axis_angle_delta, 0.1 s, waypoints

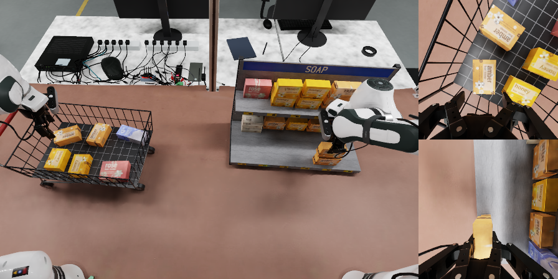R 503 -478 167, 0 0 -100, 100 -6 0, 34. L 537 657 215, -1 0 -100, -92 -38 1, 82. Camera -6 10 1011, 54 1 -84, 2 -100 0

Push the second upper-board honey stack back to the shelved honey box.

right position: 0.4 -0.7 0.0; rotation: -0.12 0.93 -0.35 0.1; gripper: 0.0
left position: 0.2 0.0 -0.1; rotation: -0.51 -0.85 -0.12 0.1; gripper: 8.2
